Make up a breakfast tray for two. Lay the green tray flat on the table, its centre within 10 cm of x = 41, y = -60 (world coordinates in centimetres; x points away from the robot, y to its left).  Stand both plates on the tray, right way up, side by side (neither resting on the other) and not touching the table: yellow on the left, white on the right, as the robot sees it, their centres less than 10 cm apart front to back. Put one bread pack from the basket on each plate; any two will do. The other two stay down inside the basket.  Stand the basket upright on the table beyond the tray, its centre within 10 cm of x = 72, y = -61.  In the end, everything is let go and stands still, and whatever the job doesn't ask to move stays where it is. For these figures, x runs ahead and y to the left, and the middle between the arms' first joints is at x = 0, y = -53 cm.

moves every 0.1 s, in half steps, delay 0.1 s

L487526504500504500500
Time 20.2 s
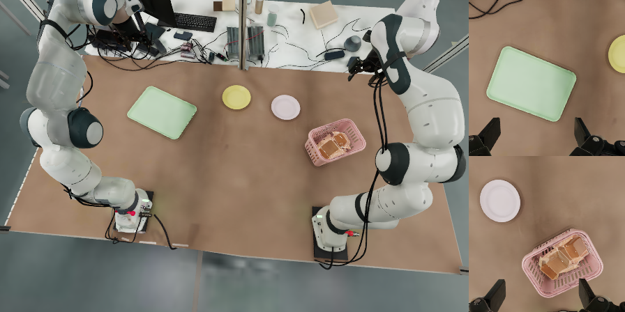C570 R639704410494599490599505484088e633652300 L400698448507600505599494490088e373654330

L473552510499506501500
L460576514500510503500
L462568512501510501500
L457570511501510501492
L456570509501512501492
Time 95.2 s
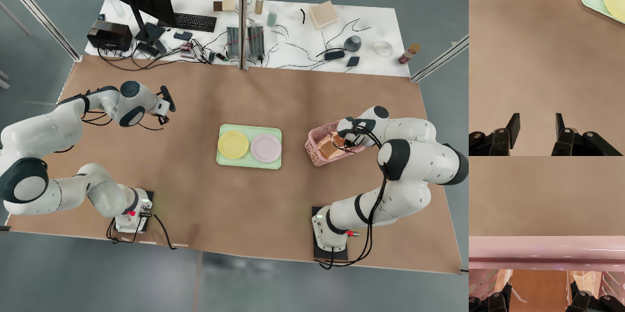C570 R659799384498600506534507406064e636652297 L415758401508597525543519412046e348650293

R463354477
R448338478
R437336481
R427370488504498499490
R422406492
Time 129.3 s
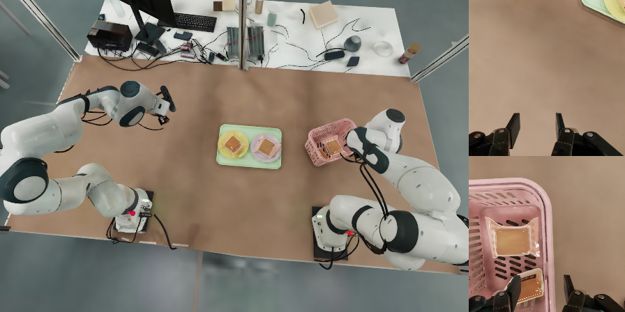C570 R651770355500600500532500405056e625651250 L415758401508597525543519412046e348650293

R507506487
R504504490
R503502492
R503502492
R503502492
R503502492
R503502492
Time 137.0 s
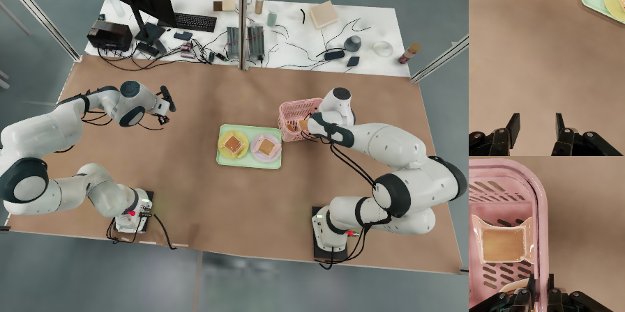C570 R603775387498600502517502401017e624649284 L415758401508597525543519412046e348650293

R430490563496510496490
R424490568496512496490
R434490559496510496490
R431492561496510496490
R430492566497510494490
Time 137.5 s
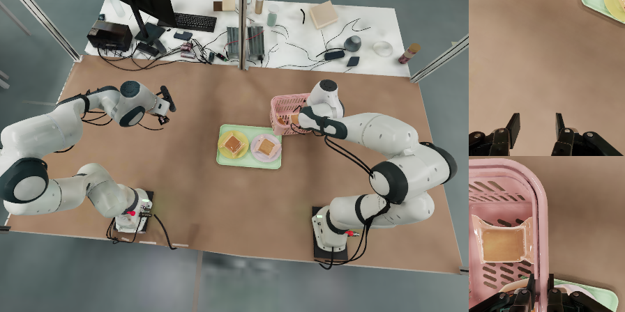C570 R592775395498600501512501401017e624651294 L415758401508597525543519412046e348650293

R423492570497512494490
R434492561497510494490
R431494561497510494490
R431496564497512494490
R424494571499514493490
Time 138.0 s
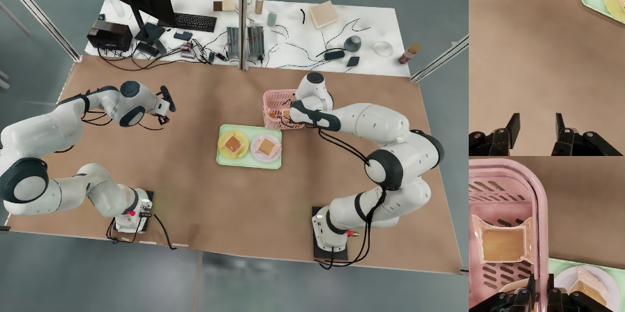C570 R581775403498600500508501400017e624654304 L415758401508597525543519412046e348650293

R436494560500512494490
R433496563500510494490
R433498566499512493490
R427498571499512493490
R438498563499512493490
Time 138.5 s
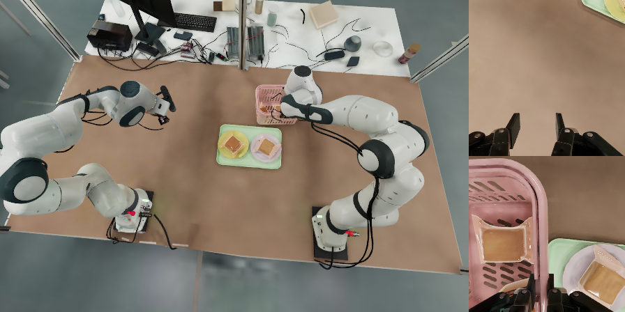C570 R567775413497600500502500400017e622660315 L415758401508597525543519412046e348650293

R436500566499512493490
R436502569500512492490
R428502576500514492490
R441502566500512492490
R437504567500512492490
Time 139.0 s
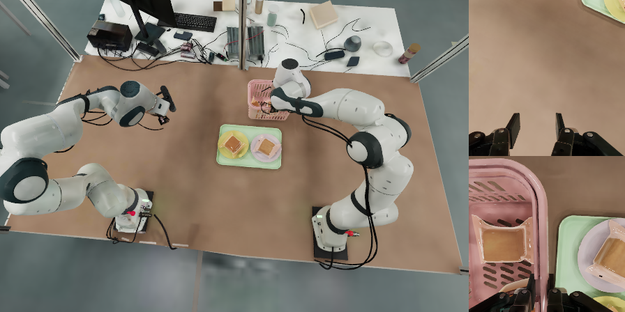C570 R554776421496600499497499400017e617668325 L415758401508597525543519412046e348650293

R437508570502512490490
R428508576502512490490
R441506566502510490490
R441512563502508490490
R447516560504506490490
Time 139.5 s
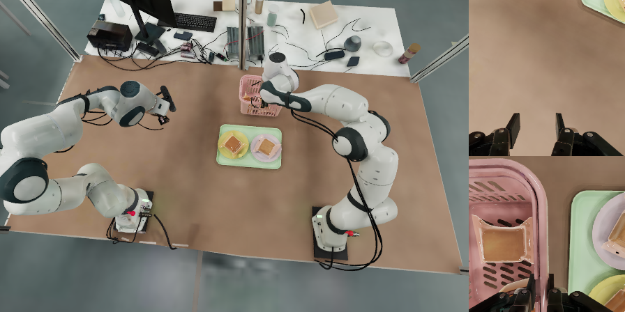C570 R543777430496600498494498400017e611678334 L415758401508597525543519412046e348650293

R451514559504506490490
R457514553504506490490
R464510546503506489490
R473506541503506489490
R483508531503506489490
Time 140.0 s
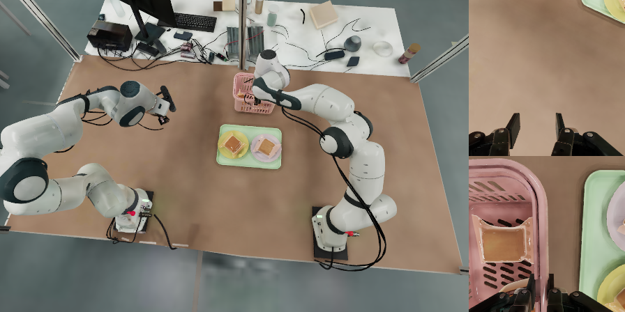C570 R535780436496600498494498400017e605688339 L415758401508597525543519412046e348650293

R493512524504506490490
R498514518504506490490
R503518511504506490490
R503522511504506490490
R501526510504506490490
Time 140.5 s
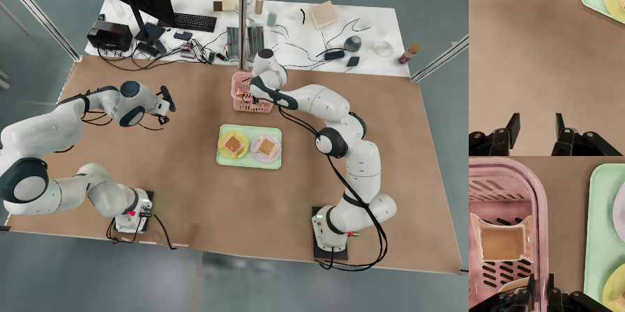C570 R533782438496600498493498400017e603692341 L415758401508597525543519412046e348650293

R501524510504506490490
R503522509504506490490
R503520509504506490490
R503520509503506489490
R503520509503506489490
R503518509503506489490
R503518509504506490490
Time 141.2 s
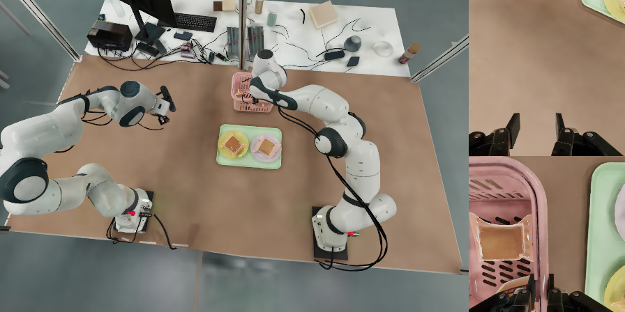C570 R533783438496600498493498400017e603693341 L415758401508597525543519412046e348650293

R503518509503506492490
R503516509503506492490
R503516509503506492490
R503516509503506492490
R503516509503506492490
R503516509503506492490
R503514509503504492490
R500510506501504493490
R503506503
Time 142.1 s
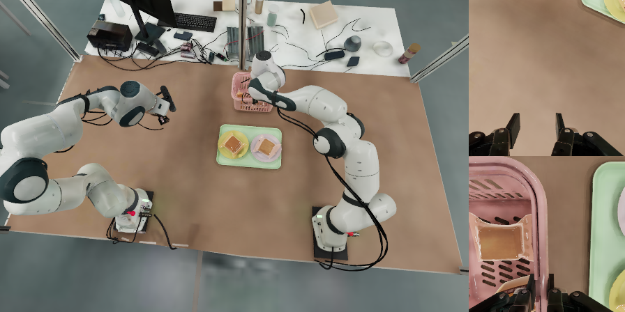C570 R533784439498600500491500400018e602694341 L415758401508597525543519412046e348650293

R504504499
R506504497
R507504496499500496540
R507504496499500496540
R507504496499500496540
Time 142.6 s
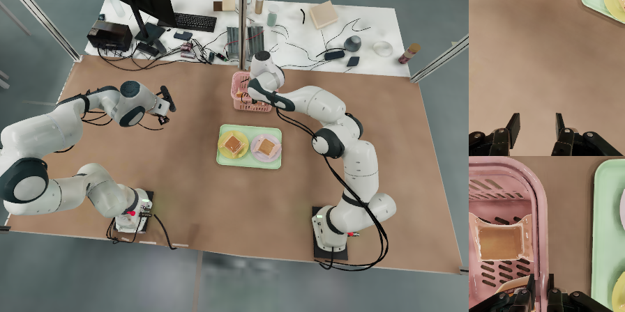C570 R533785440498600500491500400030e601695341 L415758401508597525543519412046e348650293

R507502496499500496530
R504498496499500496517
R503494497
R503492497
R501494499
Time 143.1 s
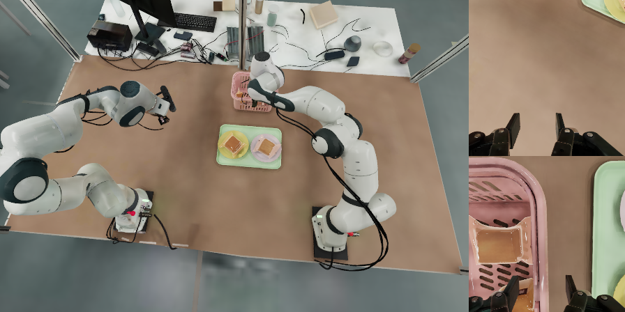C570 R534786440499600500490500400060e601695342 L415758401508597525543519412046e348650293

R501494499
R501496499
R500496497
R501496496
R501494496
R503444497
R503396497
R514356486501498499514
R524332471500498500514
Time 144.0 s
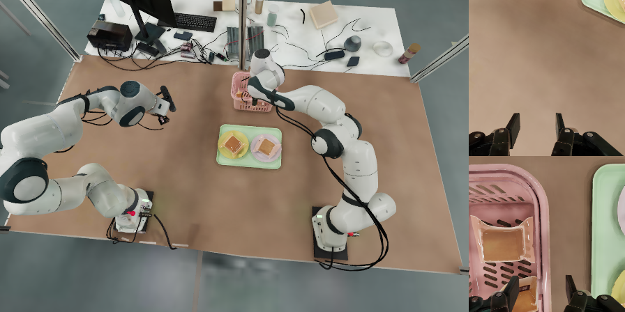C570 R534777441500600500490500401061e601693340 L415758401508597525543519412046e348650293

R550334443499496499526
R569346419496496501514
R562398423493496501513
R550448431493496501500
R532486444493494501500
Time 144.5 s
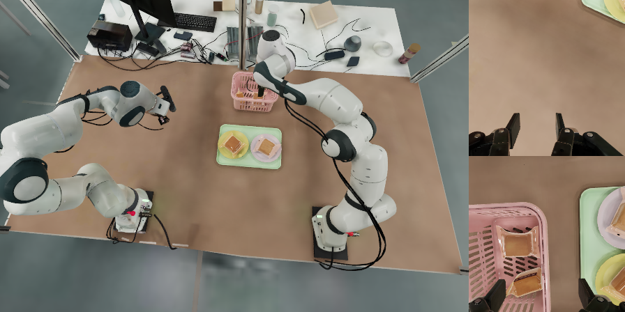C570 R541752437501600503488503401088e605681334 L415758401508597525543519412046e348650293

R515506455491494503500
R505508465493494504500
R502502470494494506500
R500496475496494507500
R502494476496494507500
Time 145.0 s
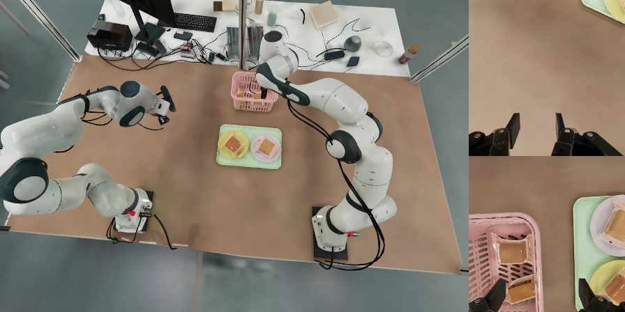C570 R543753434503600502488502401088e607677332 L415758401508597525543519412046e348650293

R502494476496494507500
R502494476496494507500
R502494476496494507500
R502494476496494507500
R505494476496496504500
R509498477
R506506480
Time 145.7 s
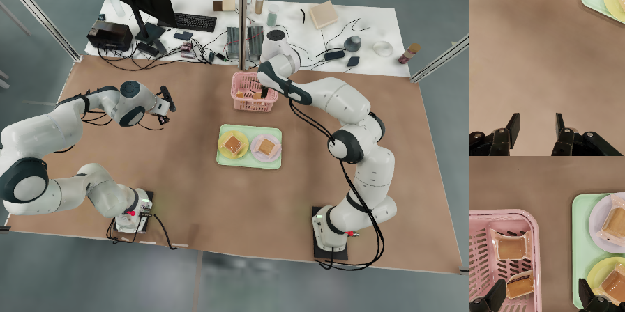C570 R543751433499600501490501401088e608676331 L415758401508597525543519412046e348650293

R503512483
R500516486
R502516487
R500514489
R502512490
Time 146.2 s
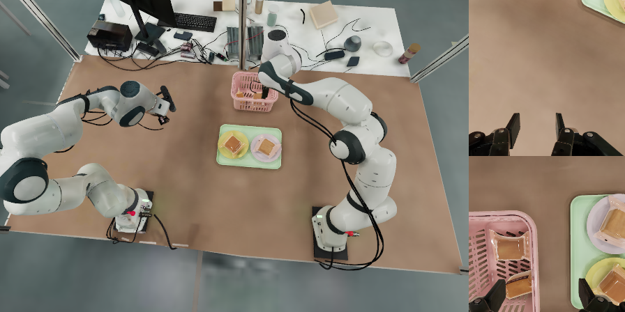C570 R543751432500600501490501401088e608675330 L415758401508597525543519412046e348650293

R502512490
R502512490
R502512490
R502512490
R502512490
R502510490
R501508493
R501504496
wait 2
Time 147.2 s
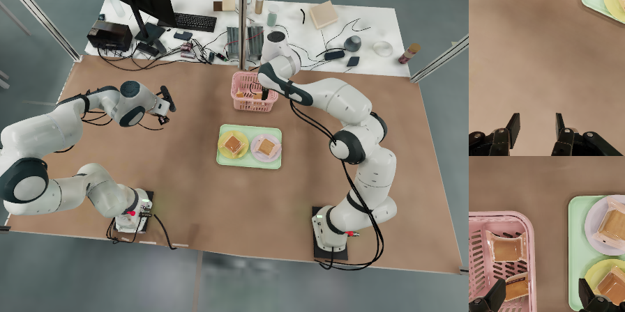C570 R543752431500600500490500400088e609675330 L415758401508597525543519412046e348650293

hold
hold
hold
hold
hold
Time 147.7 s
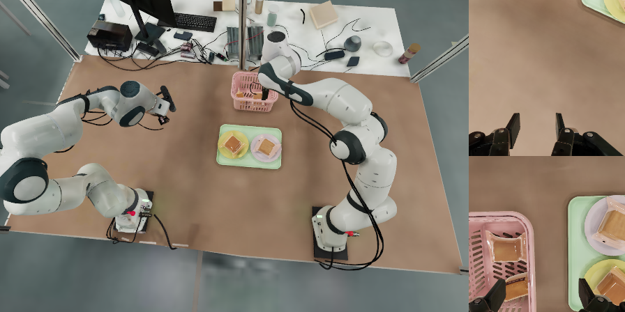C570 R543752431500600500490500400088e609675330 L415758401508597525543519412046e348650293

hold
hold
hold
hold
hold
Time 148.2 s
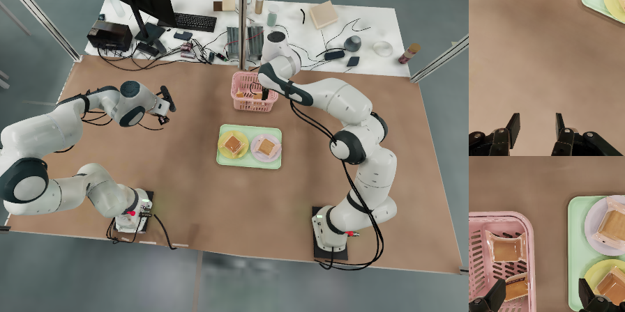C570 R543752431500600500490500400088e609675330 L415758401508597525543519412046e348650293

hold
hold
hold
hold
hold
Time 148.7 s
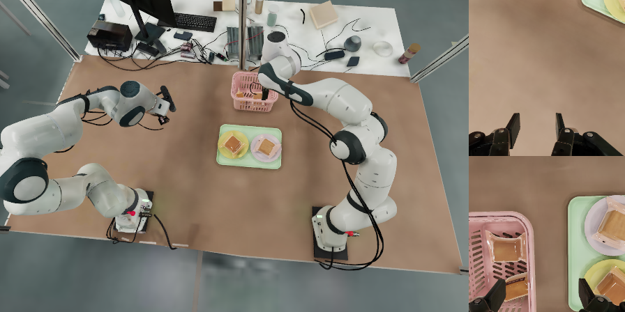C570 R543752431500600500490500400088e609675330 L415758401508597525543519412046e348650293

done
